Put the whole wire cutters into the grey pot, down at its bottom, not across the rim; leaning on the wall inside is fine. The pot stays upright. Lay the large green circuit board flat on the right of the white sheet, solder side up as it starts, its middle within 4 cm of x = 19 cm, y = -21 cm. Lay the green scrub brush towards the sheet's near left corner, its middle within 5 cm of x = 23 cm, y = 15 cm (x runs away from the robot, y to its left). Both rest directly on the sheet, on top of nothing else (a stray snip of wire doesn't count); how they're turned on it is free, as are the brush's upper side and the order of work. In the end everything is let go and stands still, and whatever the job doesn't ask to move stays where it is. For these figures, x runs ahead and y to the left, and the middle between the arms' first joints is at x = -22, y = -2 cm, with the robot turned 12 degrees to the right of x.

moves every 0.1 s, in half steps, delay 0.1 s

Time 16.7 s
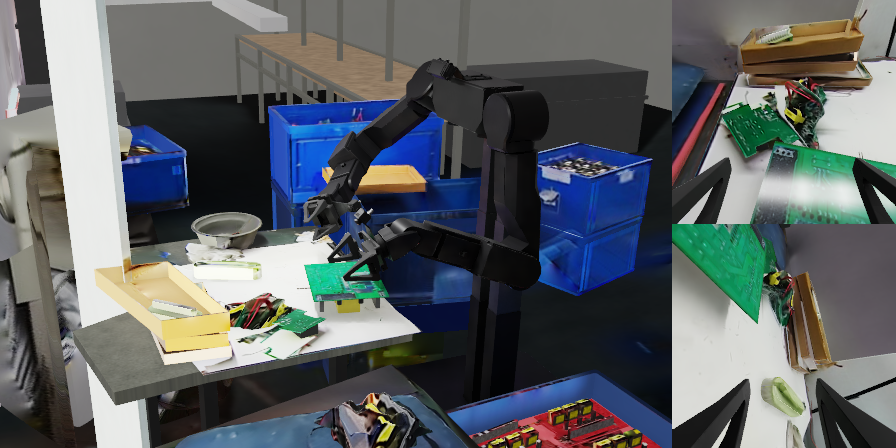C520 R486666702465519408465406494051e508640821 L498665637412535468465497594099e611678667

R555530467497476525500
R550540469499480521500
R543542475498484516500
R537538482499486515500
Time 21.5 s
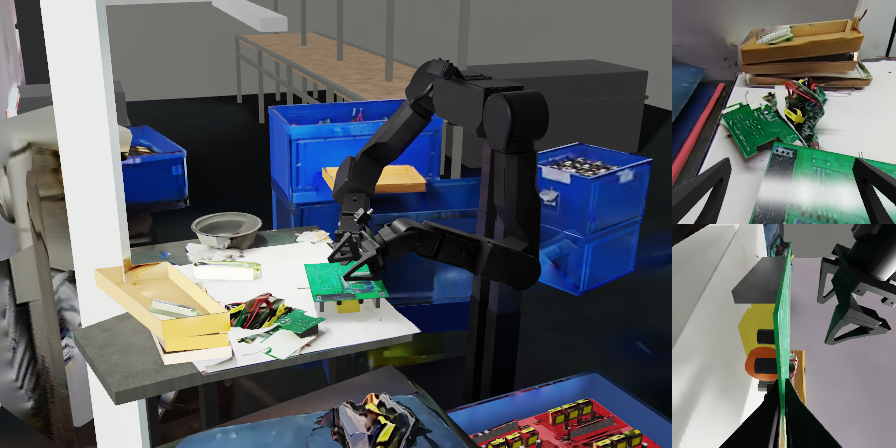C520 R503679678489507401499400493003e508652798 L498665637412535468465497594099e611678667

R502506501
R502504501
R501482503493502502497
R501462503484502503497
R495460532487516501498
R487464559493530502498
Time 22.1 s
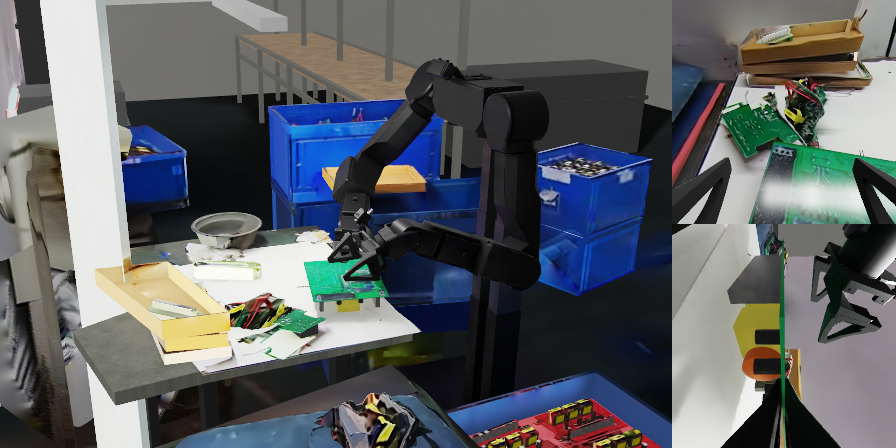C520 R502678679483504402499400496002e509652801 L498665637412535468465497594099e611678667

R497464554493520502498
R504464548491520501498
R496468556490528503498
R503470550491518501498
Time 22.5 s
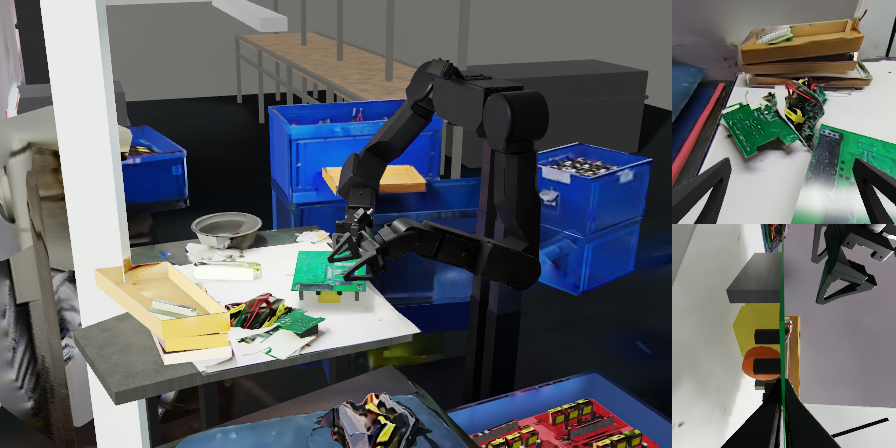C520 R498677691463505407499400495002e513652809 L498665637412535468465497594099e611678667

R499470549490520503498
R492470557490530503498
R499474549491522501498
R501472549490520503498
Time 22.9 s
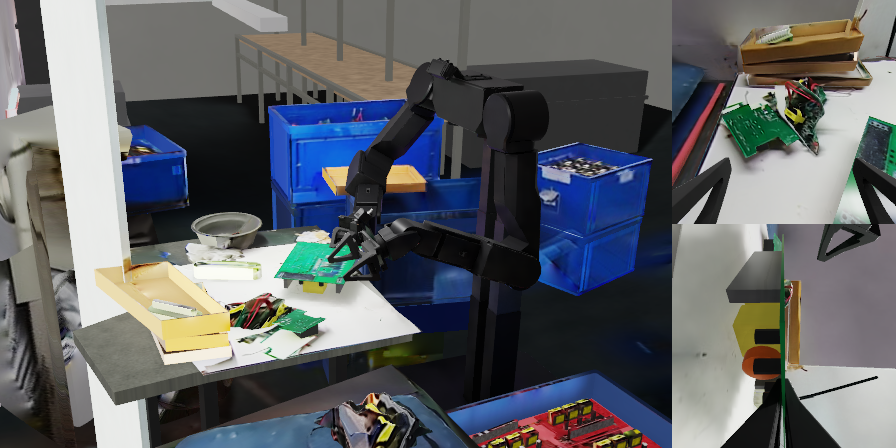C520 R496677703447506416498400494002e518652817 L498665637412535468465497594099e611678667

R494470556490528503498
R495472547490520503498
R497472548492520504498
R492472557492528505498
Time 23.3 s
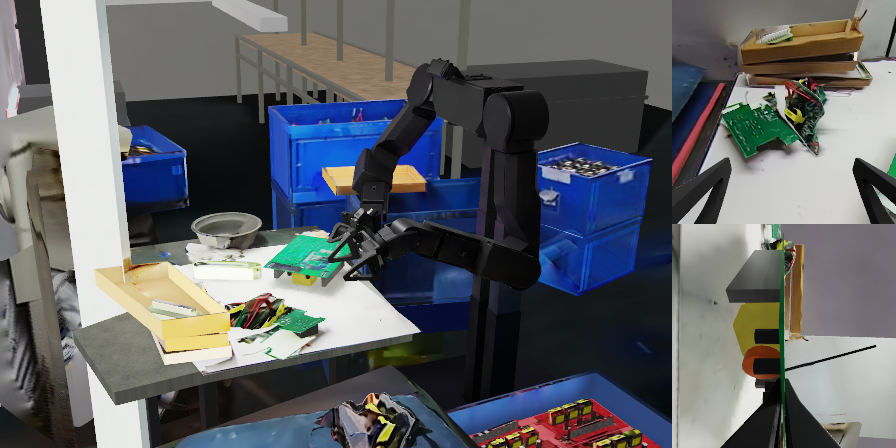C520 R493677712432505427498400495002e523652822 L498665637412535468465497594099e611678667

R495474547492520504498
R499480538492518504498
R496482535492520504498
R496486535490516503498
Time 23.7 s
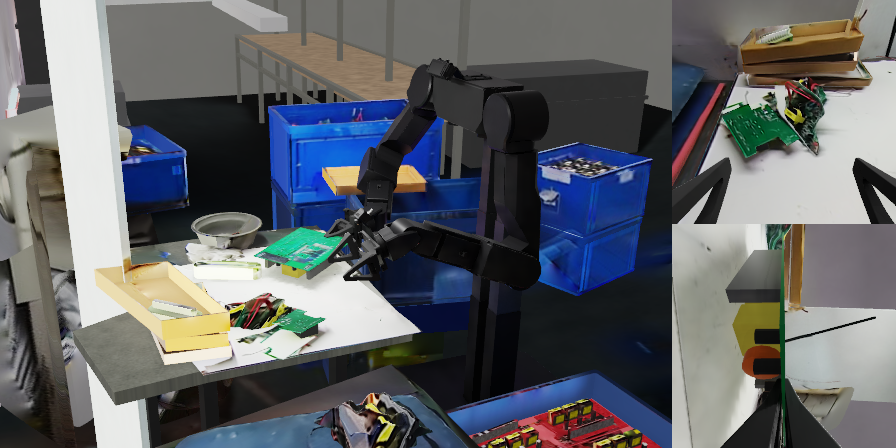C520 R491678722420504440498400496002e527652826 L498665637412535468465497594099e611678667

R498486529492512504498
R495486526494510504498
R494490515496506505498
R497498508
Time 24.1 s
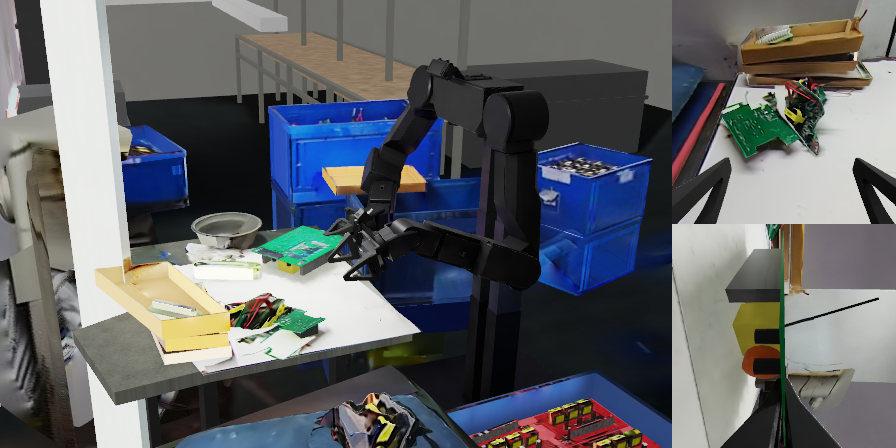C520 R491678726417504444498400497002e529653827 L498665637412535468465497594099e611678667

R498502506497502501498
R499506504
R500510504
R500514504
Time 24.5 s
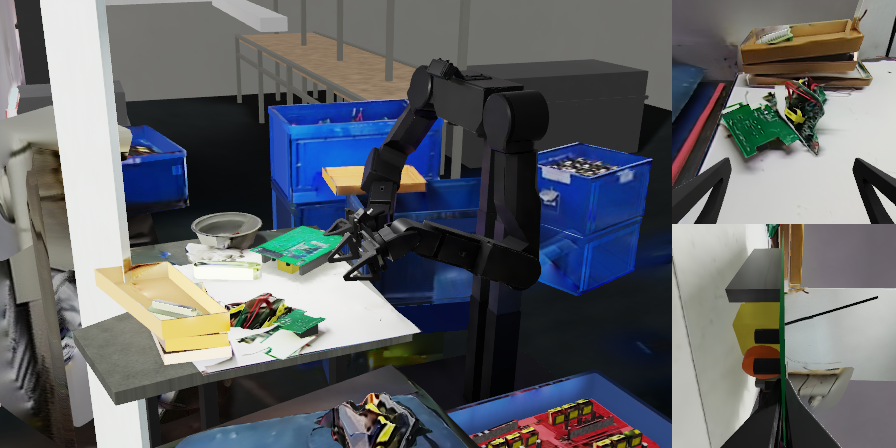C520 R490678726417503444498400498002e529653827 L498665637412535468465497594099e611678667

R500512504
R500510504
R500508504
R500508504
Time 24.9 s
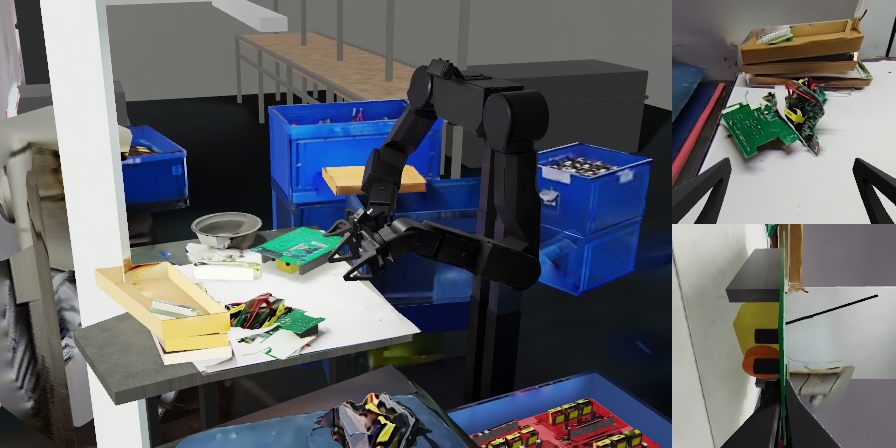C520 R490679726417502444498400499002e530654827 L498665637412535468465497594099e611678667

R501506503
R499506502
R499504502
R499504502
R499504502
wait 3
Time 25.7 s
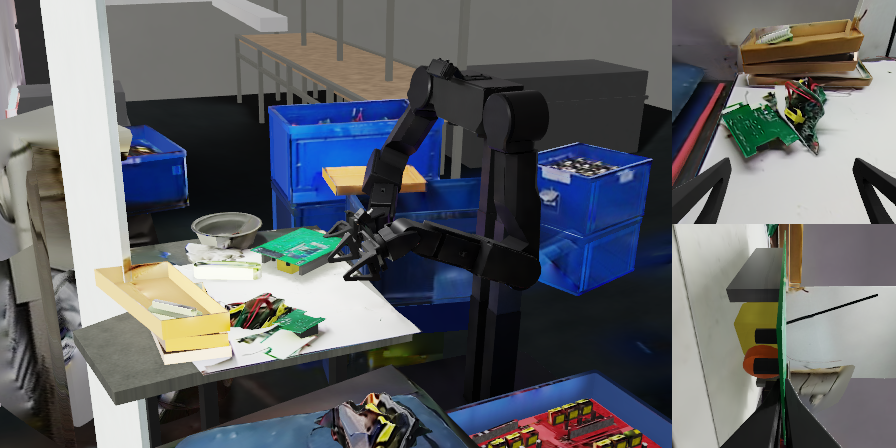C520 R491680726417502445498400499002e530654827 L498665637412535468465497594099e611678667

hold
R499500502503500499530 L479500518504504495477
R499500502501500498530 L455500535508510490477
R503494499498498499521 L432494552510514491488
R503494499 L428492552510514491500
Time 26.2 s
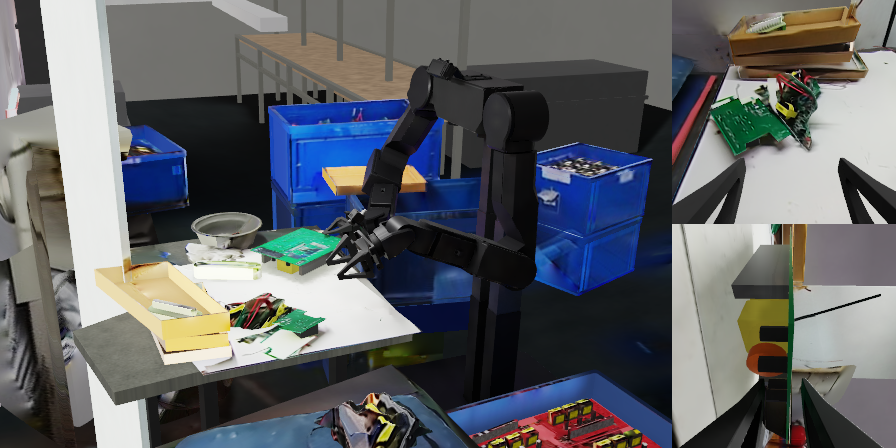C520 R490680727416503445498400498030e530654827 L493666642413543474469496595075e605678666

R503496499 L431500554511514487500
R503496499 L453502536505510491500
R503496499 L450498537505510493500
R500496500 L447504545509512488500
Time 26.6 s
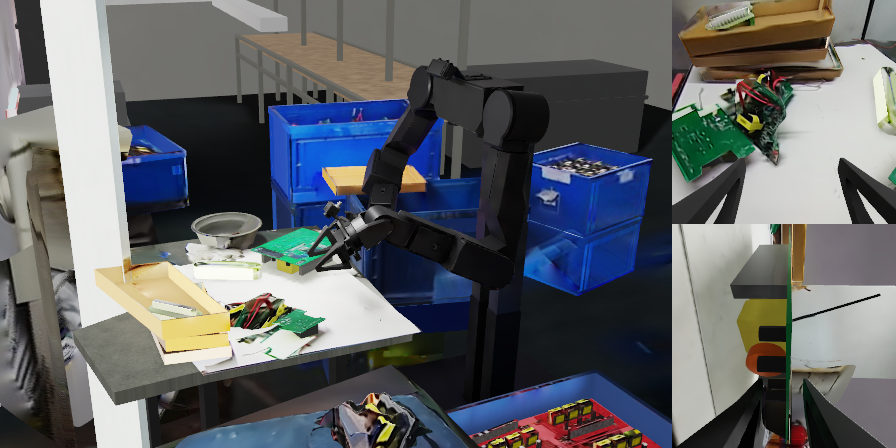C520 R490680727416503445498400498030e530654827 L484666649416551482475493597075e592677666

R501496498 L431498555510514489500
R501496498 L449494539508510495500e446486484
R506494500 L452500538508510490500e449484481
R509494503 L449508539504512484500
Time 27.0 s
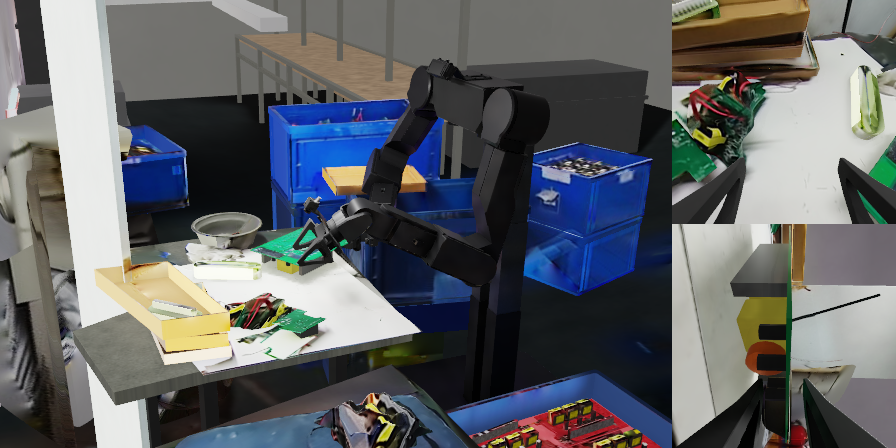C520 R490680727416503445498400498030e530654827 L474666659419558492482488598075e582675666

R513496505 L433498543507514488500
R511502504 L452496538507510492500
R517504506 L453502540508510490500e448478490
R520500509 L447508545509512486500e442472483
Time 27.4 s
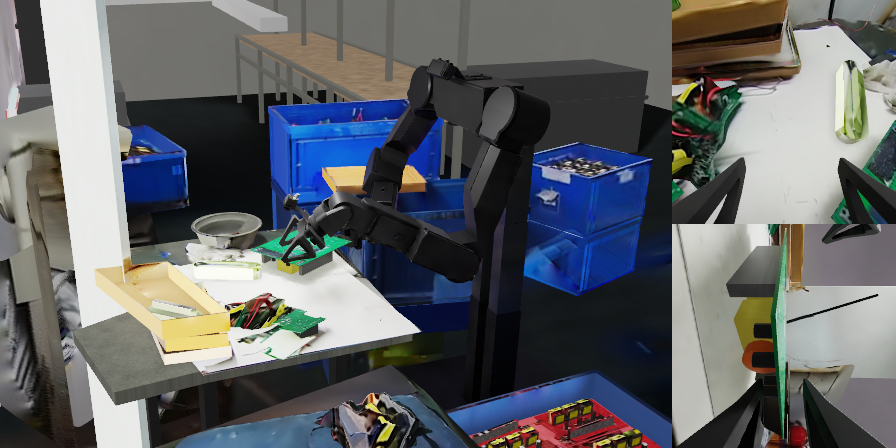C520 R491679728416503445498400498030e531653828 L465666666423564502488483598075e571671664

R526498512 L433500548505514487500
R519498507 L454496528505508491500
R519498507 L457508542508510490500
R520496509 L450518548507512488500e446466491
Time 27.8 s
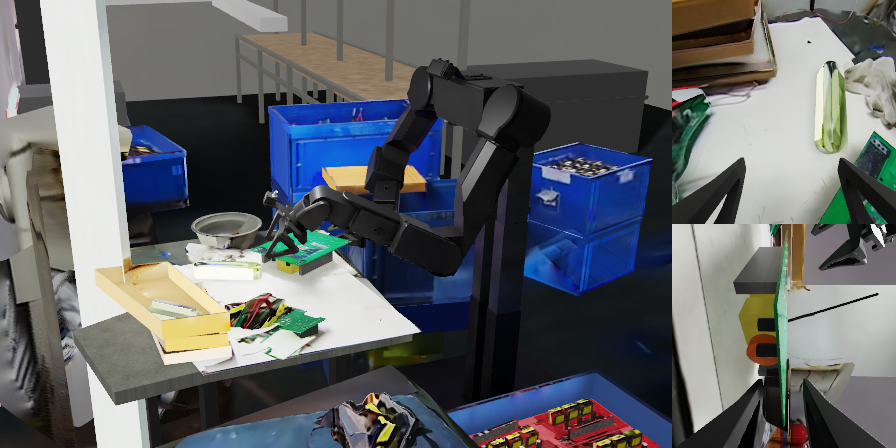C520 R494679730416503445497400498030e532652830 L456667672428569509493480598075e560666663

R526498512 L435512555507514486500e430454487
R519500507 L454502532501510492500
R519498507 L457514529503506491500
R520496509 L454530543507508488500
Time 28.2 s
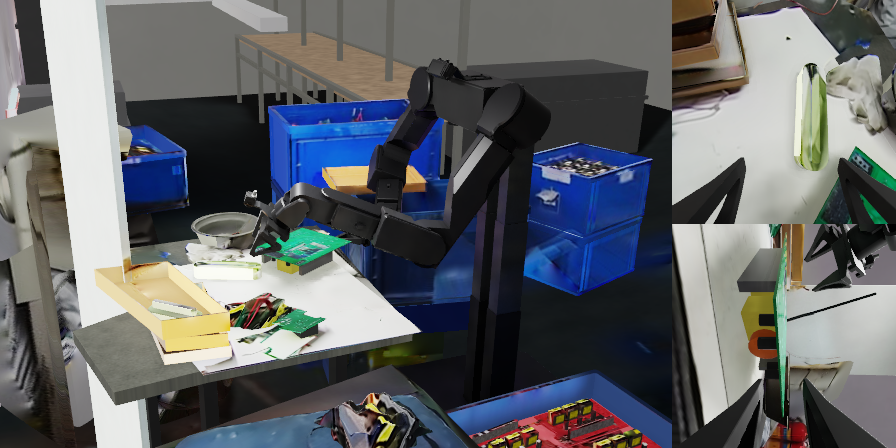C520 R497679731416503445497400498030e533652832 L446669678433573516498476597075e551659662

R524496511 L446530553507512488500e442452502
R519498507 L458512540505508493500e452458491
R512498502 L468518518498504493500
R509500499 L474526518501504492500
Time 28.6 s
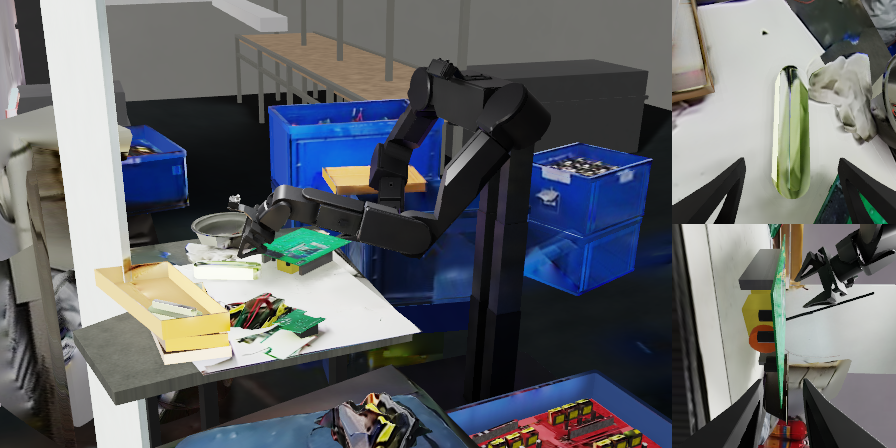C520 R499678733417504445497400498030e534651833 L438672686438575523501472596075e543653662

R507500498 L476526525502506490500
R507500498 L476512530502506494500
R507500498 L479506522e472470494
R507500498 L484508515501504496500e478472490
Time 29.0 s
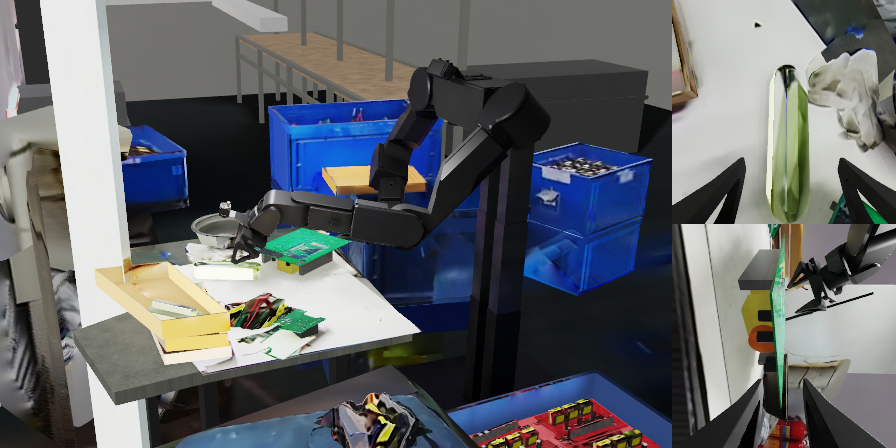C520 R499678733417503445498400498030e534651833 L434676691441576528503468595075e539649663

R506502500 L487510501495504496500
L486510493
L487508501501500498500
L486504508501502498500
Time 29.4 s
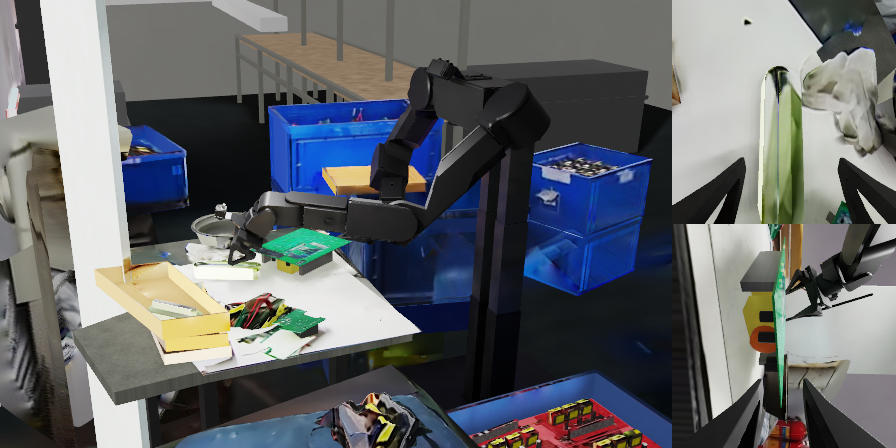C520 R500678733417503445498400498030e534651833 L432679691443578527504470595075e536646662

L489496513e481476493
L492492510e486480491
L496496494494502500500
L495500483
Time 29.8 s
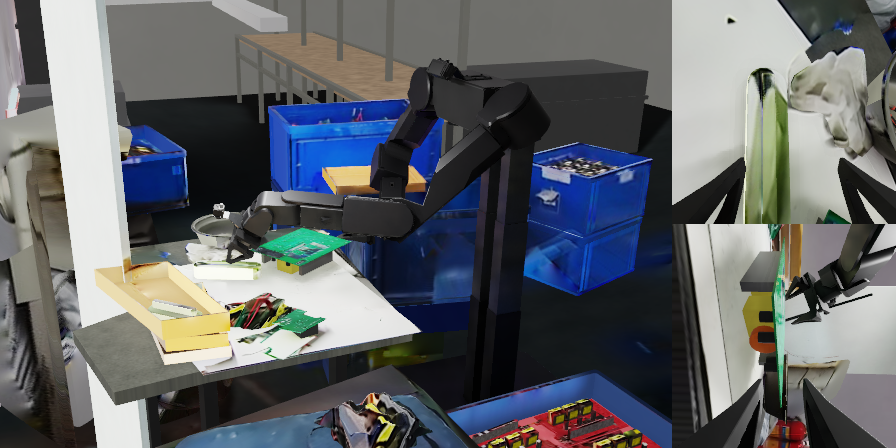C520 R500678733417503445498400498030e534651833 L431679695444577530506468595075e534644662

L495498483
L495496485
L495496490
L500500496
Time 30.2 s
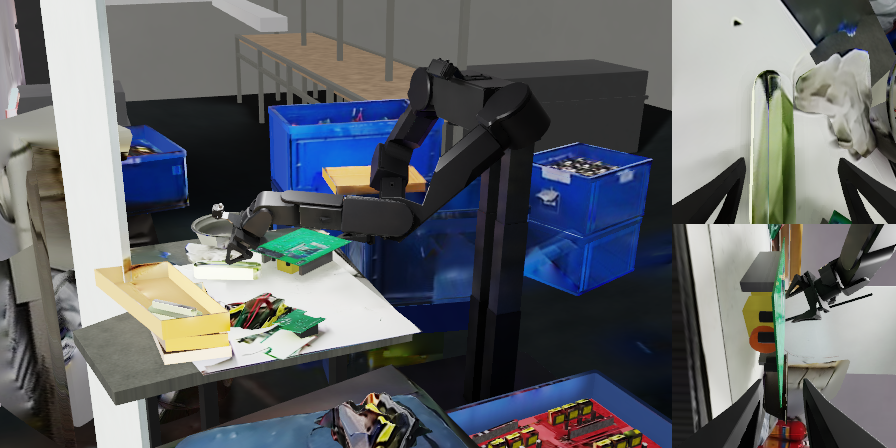C520 R500678733417503445498400498030e534651833 L431678693444578529505469595075e534643662

hold
hold
L496518500500500500495
L492532499500498500495
L495538502
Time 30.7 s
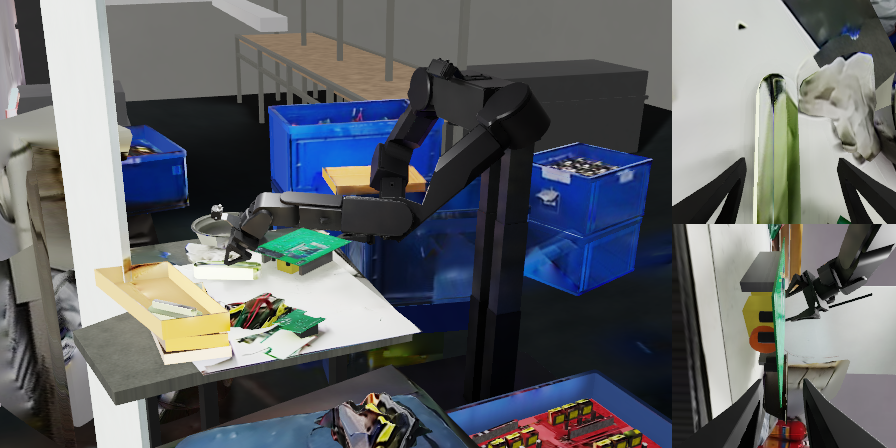C520 R500678733417503445498400498030e534651833 L430681691443578527503469595070e534643662

L496530511
L493518519
L494510523
L494508523502500501500
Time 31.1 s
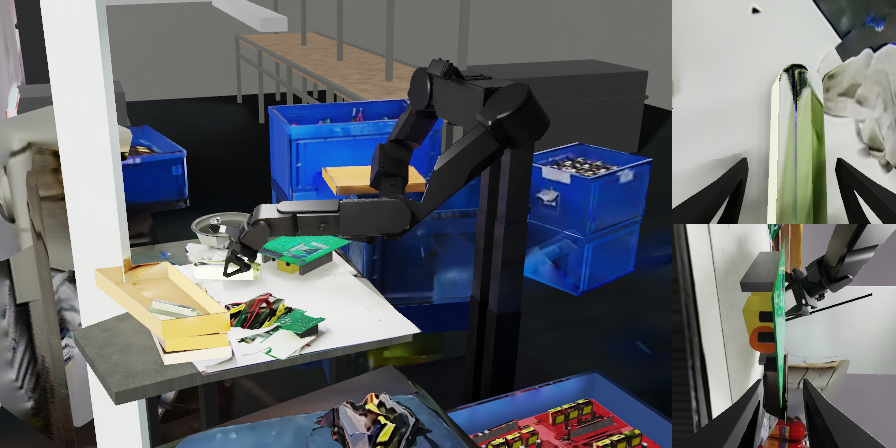C520 R500678733417503445498400498030e534651833 L429687690443578526502470595070e532641662

L495510519e488484504
L496512522e486482503
L495510507494504500500
L499506504
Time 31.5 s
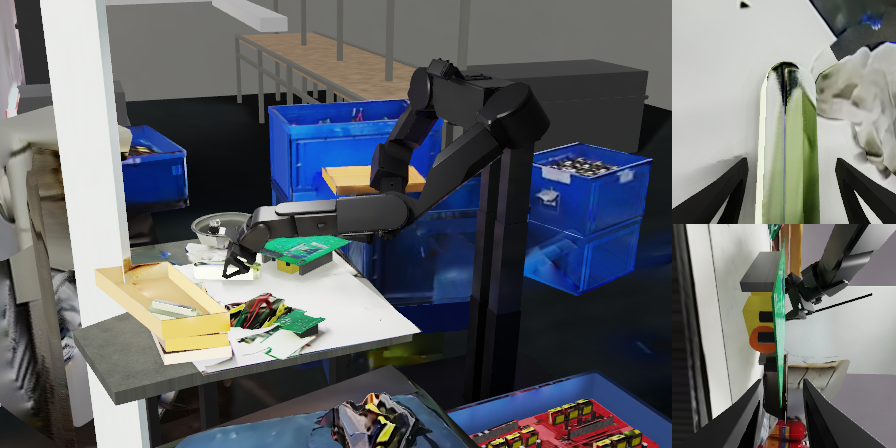C520 R500678733417503445498400498030e534651833 L428689692443578527502469595070e531639662

L500502511
L500500513
L500498513
L500498511
L500498513
L498498510
L498498510
L499498508
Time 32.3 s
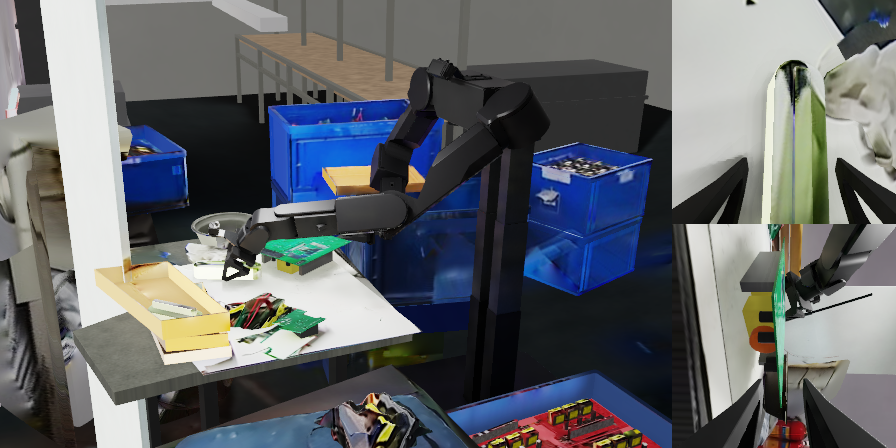C520 R500678733417503445498400498030e534651833 L428689692443578526502469595070e531639662

L500498506
L499498504
hold
hold
hold
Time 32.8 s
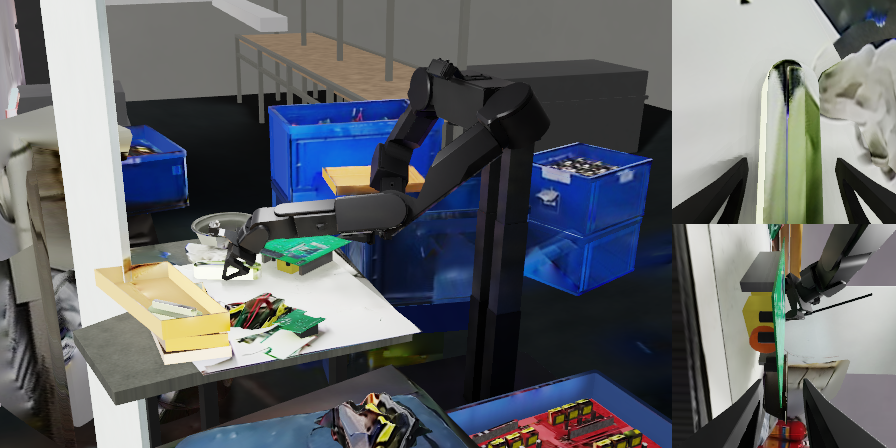C520 R500678733417503445498400498030e534651833 L428689693443578527502469595070e530639663

hold
hold
L500500500500498500460
L500500500500500500460
L501500503500500500460
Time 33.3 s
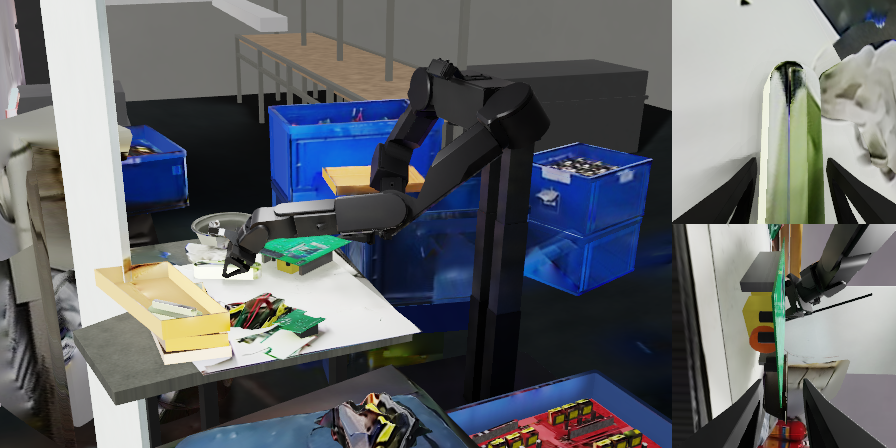C520 R500678733417503445498400498030e534651833 L428689693443578527502469595044e530639663

L501500498500500500460
L500500500500500500460
L500500500500500500460
L500482500
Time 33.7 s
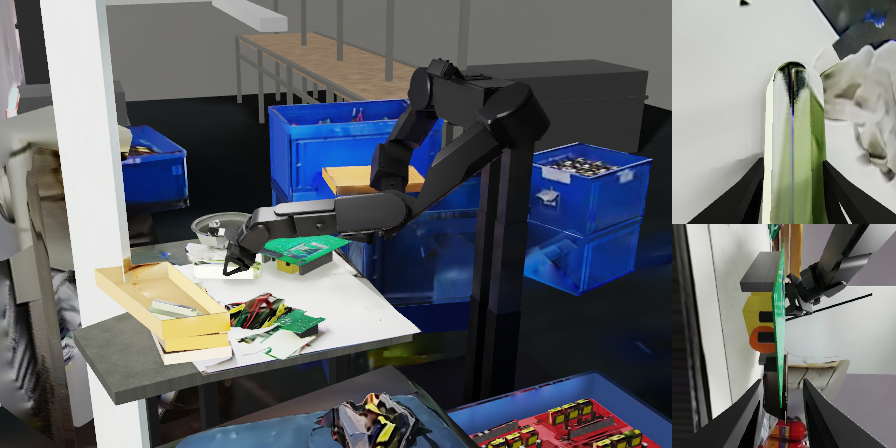C520 R500678733417503445498400498030e534651833 L428689693443578527502469595044e530639663

L501464498
L498436499
L495420496
L495416492
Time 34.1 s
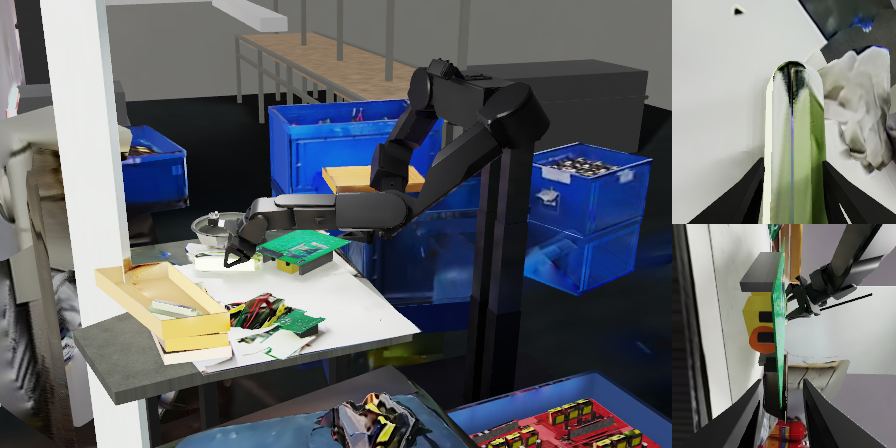C520 R500678733417503445498400498030e534651833 L429681694445579527502469595043e531639662

L495412492
L515432478499506508490
L536454460497510509490e536518437
L557488438495508507490e554530422
